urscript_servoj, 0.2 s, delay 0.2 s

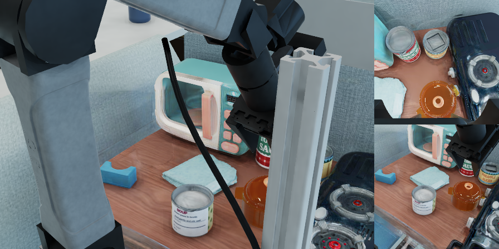R joints -9 87 60 -30 0 -1, 344 -59 127, 54 -9 -83, -16 -99 1, 46. Camera -224 -315 511, 71 51 -48, 58 -81 0
servoj([-0.1645, 1.5171, 1.0504, -0.5181, 0.0070, -0.0144])
rq_move(98)

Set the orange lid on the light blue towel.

servoj([-0.1807, 1.5763, 1.0137, -0.5035, 0.0001, -0.0009])
rq_move(96)
